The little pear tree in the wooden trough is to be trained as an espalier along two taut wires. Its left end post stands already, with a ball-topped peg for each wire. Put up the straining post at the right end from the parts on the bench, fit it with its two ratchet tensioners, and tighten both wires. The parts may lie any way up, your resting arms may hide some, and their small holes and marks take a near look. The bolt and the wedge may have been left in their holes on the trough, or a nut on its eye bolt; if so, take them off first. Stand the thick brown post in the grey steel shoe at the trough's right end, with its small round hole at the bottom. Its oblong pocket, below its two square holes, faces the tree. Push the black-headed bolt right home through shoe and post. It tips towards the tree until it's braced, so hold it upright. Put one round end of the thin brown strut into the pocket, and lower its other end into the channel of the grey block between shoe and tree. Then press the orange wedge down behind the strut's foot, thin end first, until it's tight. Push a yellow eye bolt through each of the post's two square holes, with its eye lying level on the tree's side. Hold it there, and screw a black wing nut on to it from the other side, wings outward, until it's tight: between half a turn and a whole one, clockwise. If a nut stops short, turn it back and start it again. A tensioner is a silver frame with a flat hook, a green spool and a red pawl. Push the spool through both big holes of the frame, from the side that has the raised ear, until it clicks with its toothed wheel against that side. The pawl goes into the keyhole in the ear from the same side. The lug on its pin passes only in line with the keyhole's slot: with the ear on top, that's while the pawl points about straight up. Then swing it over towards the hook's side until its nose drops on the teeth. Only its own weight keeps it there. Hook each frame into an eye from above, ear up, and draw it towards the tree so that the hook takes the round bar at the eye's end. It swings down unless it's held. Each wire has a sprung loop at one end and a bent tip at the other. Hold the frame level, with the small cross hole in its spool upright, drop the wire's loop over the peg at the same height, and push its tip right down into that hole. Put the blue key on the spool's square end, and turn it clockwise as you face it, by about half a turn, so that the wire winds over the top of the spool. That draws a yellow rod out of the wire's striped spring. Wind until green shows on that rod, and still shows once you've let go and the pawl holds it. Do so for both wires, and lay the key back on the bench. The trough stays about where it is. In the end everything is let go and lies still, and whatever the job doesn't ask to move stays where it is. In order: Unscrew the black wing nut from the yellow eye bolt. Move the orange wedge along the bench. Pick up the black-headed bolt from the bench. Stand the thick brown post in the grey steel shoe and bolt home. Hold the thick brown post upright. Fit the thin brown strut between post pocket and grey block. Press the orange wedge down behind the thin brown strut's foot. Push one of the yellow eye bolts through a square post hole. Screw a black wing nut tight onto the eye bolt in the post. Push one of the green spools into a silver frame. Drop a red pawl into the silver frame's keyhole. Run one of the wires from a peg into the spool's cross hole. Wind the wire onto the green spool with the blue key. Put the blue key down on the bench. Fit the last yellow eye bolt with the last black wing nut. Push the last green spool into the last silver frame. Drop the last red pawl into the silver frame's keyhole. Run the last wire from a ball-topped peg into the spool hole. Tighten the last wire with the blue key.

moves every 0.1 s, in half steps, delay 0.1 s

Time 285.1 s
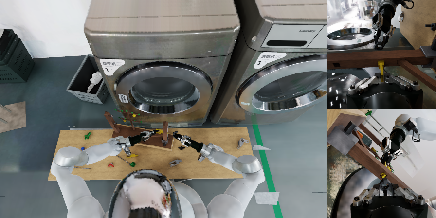C562 R510794359411477540488429431025e598733289 L486795364592501538499600500006e382720296

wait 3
L500500500
L504500500
L506500498
L508500499
L510500497
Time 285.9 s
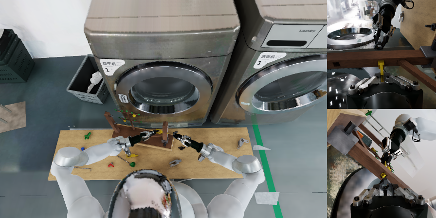C562 R510794359411477540488429431025e598733289 L486795364592501538499600500006e382720296

L513500493500502500495
L500500500500500500495
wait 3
L506500496
L510500495
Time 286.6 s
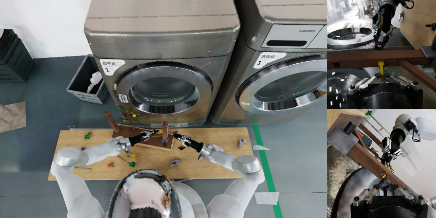C562 R510794359411477540488429431025e598733289 L486795364592501538499600500006e382720296

L513500493500502500495
L517500491
L519500489498504498495
L523502488
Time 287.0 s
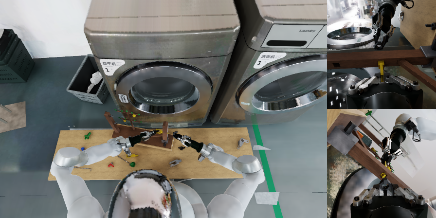C562 R510794359411477540488429431025e598733289 L486795364592501539498600500006e382720296

L521500489
L519500489
L517500489
L517500489
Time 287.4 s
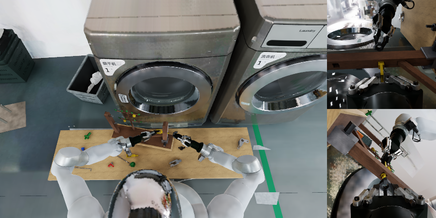C562 R510794359411477540488429431025e598733289 L487795364592501538499600500006e383720296

L513500489
L511500491
L509500491
L509500491
L511500491
L513500491
L513500491
